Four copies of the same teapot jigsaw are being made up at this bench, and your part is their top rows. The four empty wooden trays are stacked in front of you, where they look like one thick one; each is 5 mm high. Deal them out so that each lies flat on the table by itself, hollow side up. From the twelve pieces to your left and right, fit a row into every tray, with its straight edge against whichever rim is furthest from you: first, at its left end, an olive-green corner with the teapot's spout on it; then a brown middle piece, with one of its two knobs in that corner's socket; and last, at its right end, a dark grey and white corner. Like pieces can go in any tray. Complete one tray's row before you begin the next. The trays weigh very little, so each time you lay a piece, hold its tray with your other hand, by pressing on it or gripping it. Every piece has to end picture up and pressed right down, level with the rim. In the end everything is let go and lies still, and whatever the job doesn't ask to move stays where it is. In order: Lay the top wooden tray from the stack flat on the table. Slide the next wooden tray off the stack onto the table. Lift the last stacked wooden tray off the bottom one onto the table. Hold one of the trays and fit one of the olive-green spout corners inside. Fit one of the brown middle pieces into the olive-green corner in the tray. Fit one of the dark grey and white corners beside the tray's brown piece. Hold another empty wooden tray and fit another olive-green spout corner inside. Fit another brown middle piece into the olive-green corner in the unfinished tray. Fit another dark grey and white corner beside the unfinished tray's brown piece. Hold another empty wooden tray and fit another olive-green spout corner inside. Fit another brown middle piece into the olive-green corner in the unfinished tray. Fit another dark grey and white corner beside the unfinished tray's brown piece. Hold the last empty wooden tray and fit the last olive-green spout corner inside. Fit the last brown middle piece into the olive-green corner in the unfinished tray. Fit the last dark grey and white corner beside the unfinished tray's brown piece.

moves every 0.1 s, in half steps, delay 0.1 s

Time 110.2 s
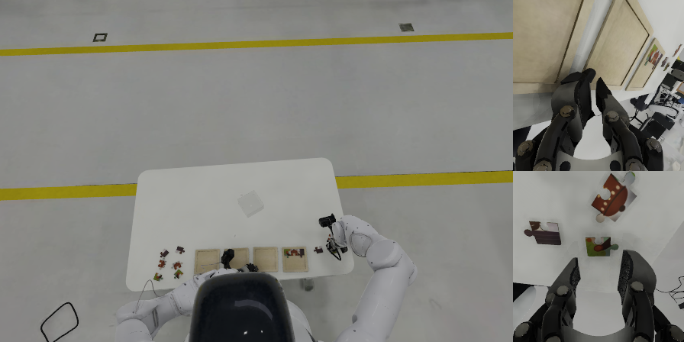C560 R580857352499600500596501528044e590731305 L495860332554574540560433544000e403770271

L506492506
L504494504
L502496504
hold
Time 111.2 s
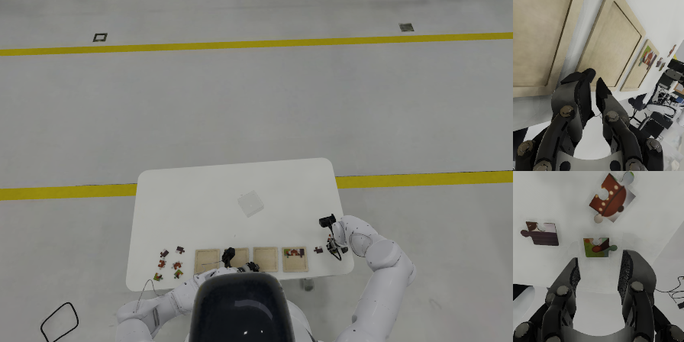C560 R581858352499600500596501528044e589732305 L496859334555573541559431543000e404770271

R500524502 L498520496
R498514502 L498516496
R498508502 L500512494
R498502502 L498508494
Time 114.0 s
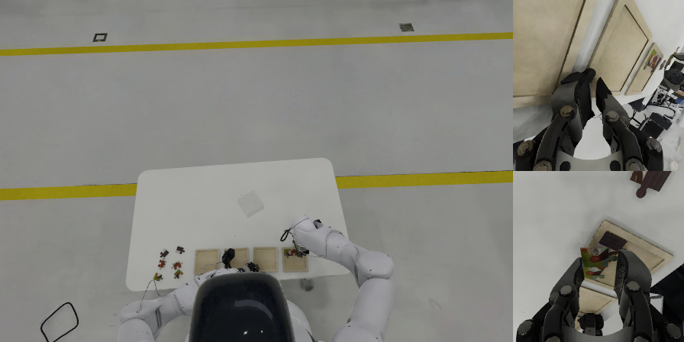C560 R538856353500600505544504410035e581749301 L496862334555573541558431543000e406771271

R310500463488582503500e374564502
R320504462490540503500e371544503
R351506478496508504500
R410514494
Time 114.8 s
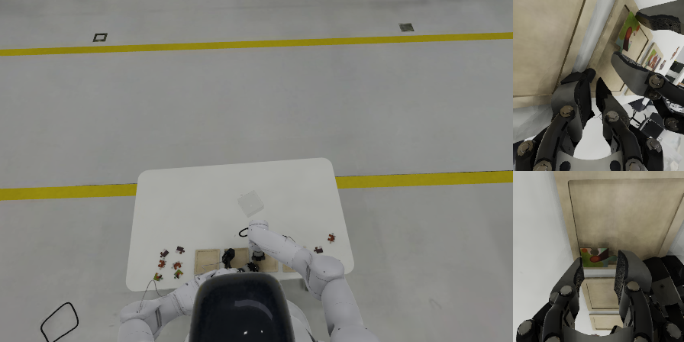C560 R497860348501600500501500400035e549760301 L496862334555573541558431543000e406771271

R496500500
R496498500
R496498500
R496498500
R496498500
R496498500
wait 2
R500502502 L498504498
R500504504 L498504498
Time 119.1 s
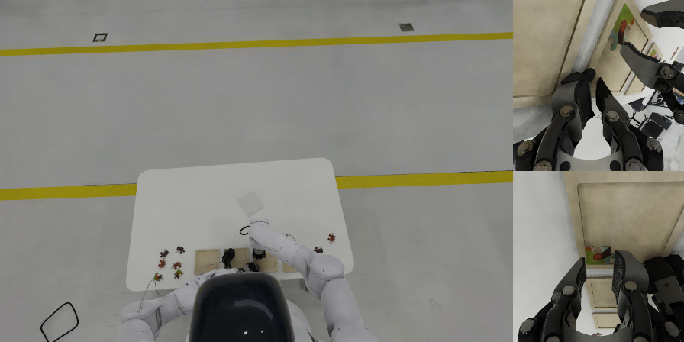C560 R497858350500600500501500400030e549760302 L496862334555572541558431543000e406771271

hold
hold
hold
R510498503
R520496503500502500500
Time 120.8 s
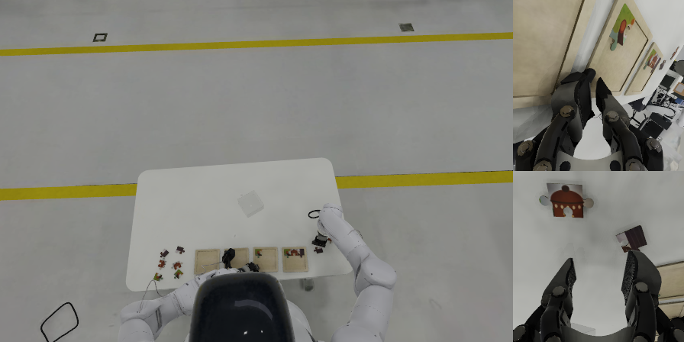C560 R568857363499600500471500404054e584754297 L496862334555572541558431543000e406771271

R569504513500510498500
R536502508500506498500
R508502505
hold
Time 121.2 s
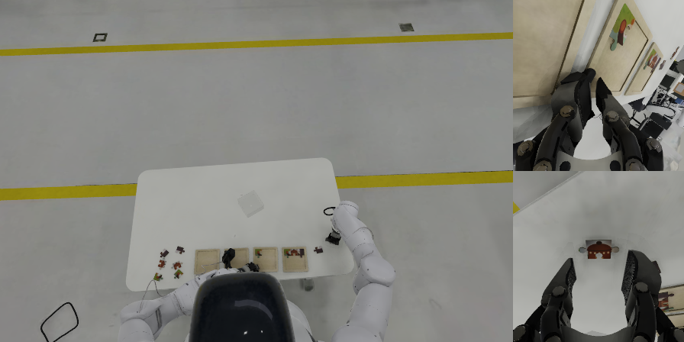C560 R581857366500600500465500406054e583753299 L496862334555572541558431543000e406771271

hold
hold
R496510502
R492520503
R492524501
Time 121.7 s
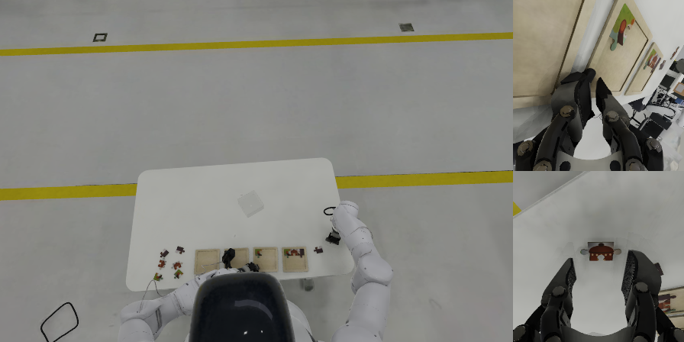C560 R581859366500600501465501406054e580753299 L496862334555572541558431543000e406771271

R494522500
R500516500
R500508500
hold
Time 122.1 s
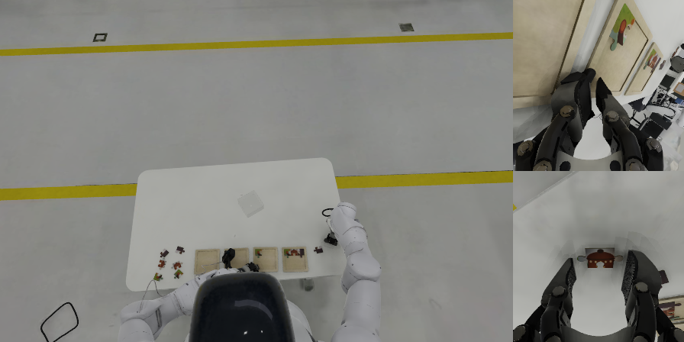C560 R580862367500600500465500406054e574754302 L496862334555572541558431543000e406771271

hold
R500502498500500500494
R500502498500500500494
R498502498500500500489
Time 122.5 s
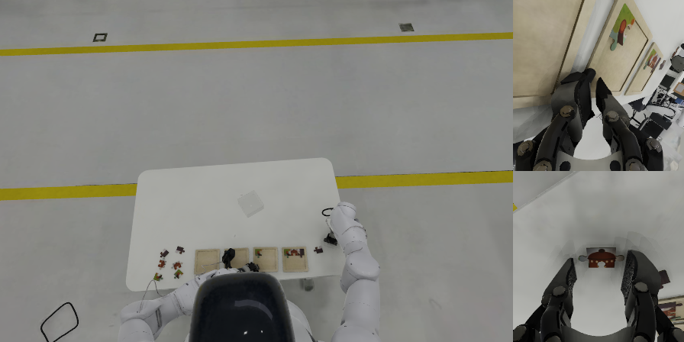C560 R580862367500600501465501406052e573754302 L496862334555572541558431543000e406771271

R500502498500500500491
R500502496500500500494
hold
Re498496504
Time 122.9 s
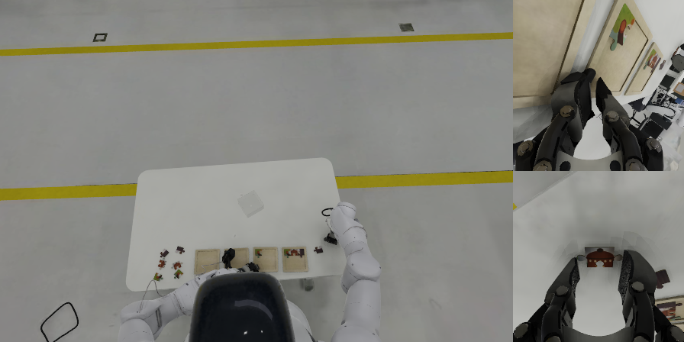C560 R580862367500600501466501406046e574754302 L496862334555572541558431543000e406771271

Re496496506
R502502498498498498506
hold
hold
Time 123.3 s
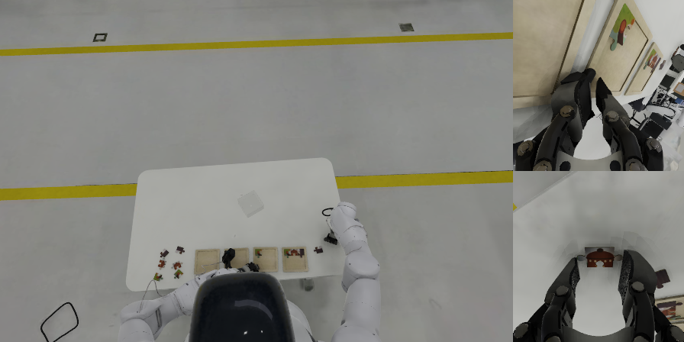C560 R580862367500600501465500406046e574754302 L496862334555572541558431543000e406771271

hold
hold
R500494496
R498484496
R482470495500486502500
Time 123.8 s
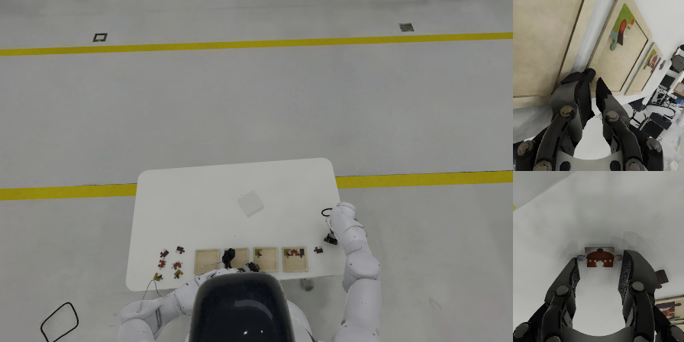C560 R580862366501600500465500406046e575753302 L496862334555572541558431543000e406771271

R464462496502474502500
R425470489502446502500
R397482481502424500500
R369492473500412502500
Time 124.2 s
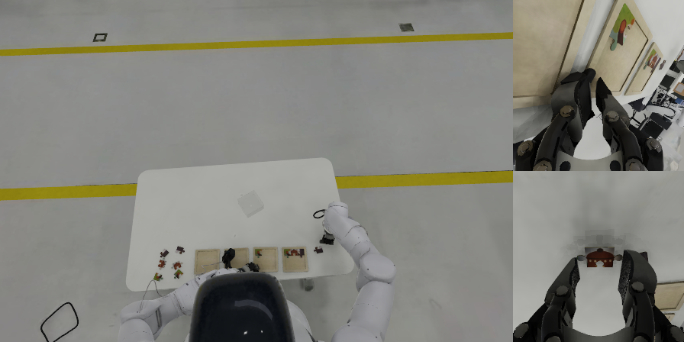C560 R570857364501600500493501400046e583750300 L496862334555572541558431543000e406771271

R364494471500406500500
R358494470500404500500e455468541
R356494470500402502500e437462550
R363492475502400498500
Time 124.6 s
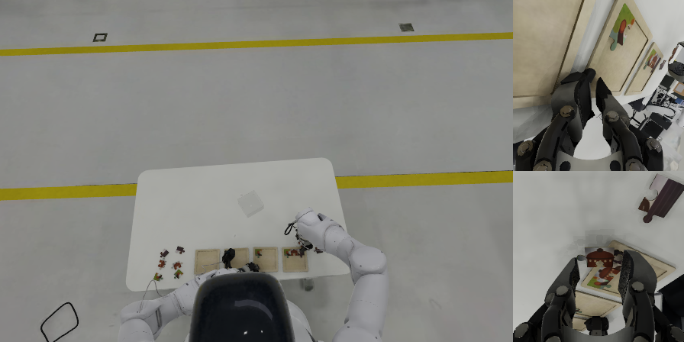C560 R542857358499600500558500418046e577746305 L496862334555572541558431543000e406771271

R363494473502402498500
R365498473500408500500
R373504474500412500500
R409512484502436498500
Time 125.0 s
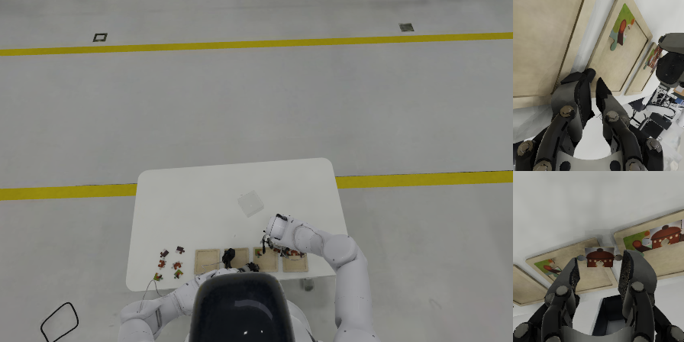C560 R514857352499600499597501474046e559741312 L496862334555572541558431543000e406771271

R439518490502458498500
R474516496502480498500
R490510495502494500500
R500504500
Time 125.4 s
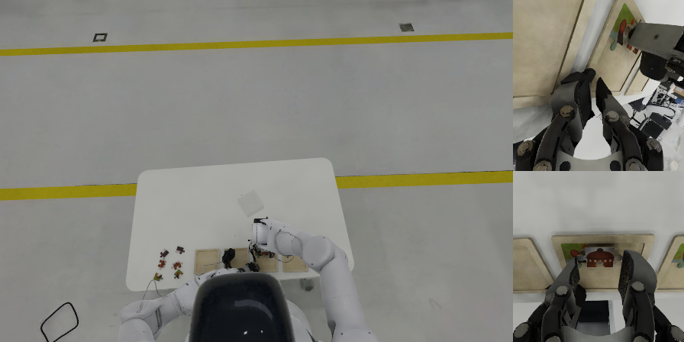C560 R503860350500600500600500501046e546742312 L496862334555572541558431543000e406771271

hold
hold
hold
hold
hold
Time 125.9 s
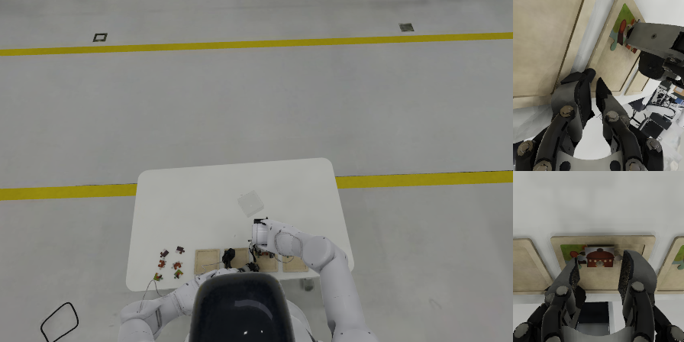C560 R503860350499600500600501501046e547742312 L496862334555572541558431543000e406771271

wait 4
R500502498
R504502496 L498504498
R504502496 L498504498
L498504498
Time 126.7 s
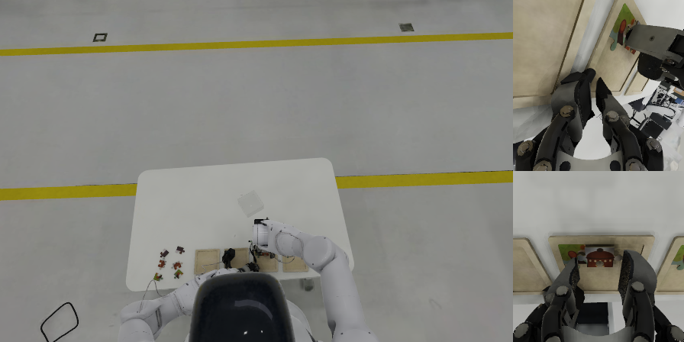C560 R503861349499600501600501501046e547742312 L496862334555572541558431543000e406771271

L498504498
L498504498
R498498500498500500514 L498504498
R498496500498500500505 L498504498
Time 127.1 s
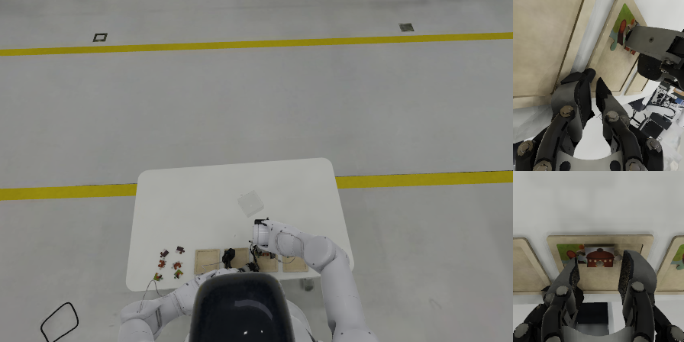C560 R504861349499600500600501501047e547742312 L496862334555572541558431543000e406771271

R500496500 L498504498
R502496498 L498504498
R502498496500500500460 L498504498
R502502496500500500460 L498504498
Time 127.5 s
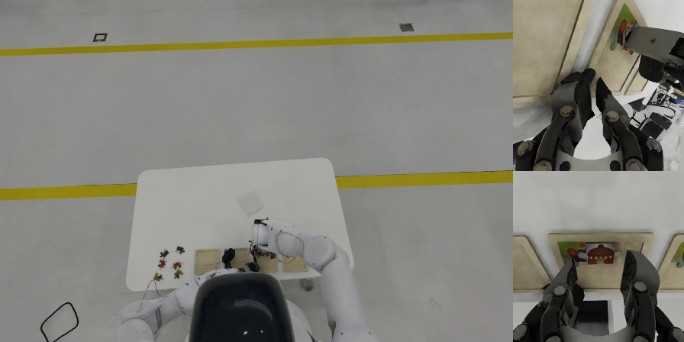C560 R504860349499600500600501501045e547742313 L496862334555572541558431543000e406771271

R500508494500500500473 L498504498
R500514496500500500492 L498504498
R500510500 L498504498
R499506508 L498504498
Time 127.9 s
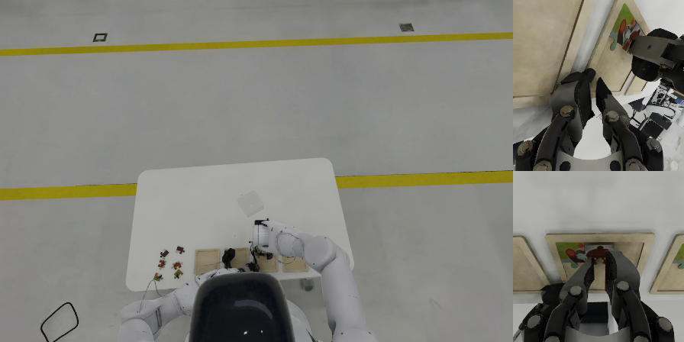C560 R504861349499600500600501501011e547742312 L496862334555572541558431543000e406771271

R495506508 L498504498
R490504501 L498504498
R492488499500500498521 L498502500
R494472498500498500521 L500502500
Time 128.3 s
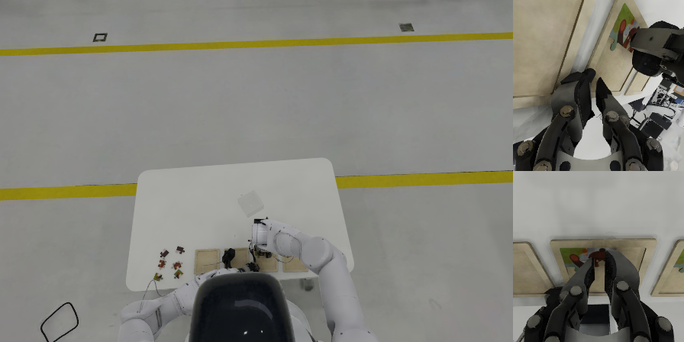C560 R503861350500600500600500501014e546743312 L496862334555572541558431543000e406771271

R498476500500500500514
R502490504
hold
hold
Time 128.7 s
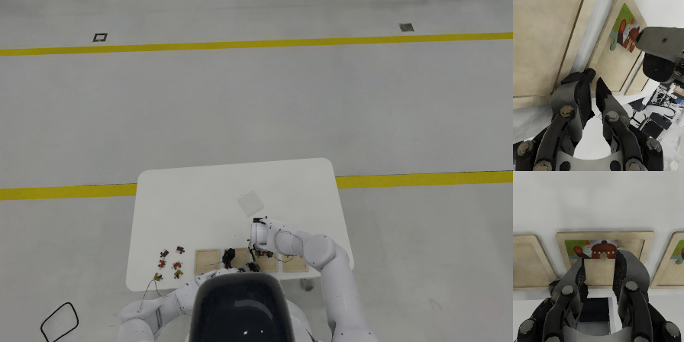C560 R502858350500600501600500501031e548740313 L496862334555572541558431543000e406771271

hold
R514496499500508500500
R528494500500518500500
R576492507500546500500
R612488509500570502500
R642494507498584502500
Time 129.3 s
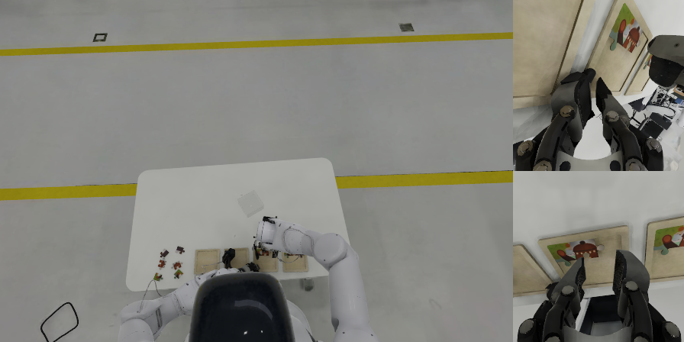C560 R512856350500600501597500477032e557740312 L496862334555572541558431543000e406771271

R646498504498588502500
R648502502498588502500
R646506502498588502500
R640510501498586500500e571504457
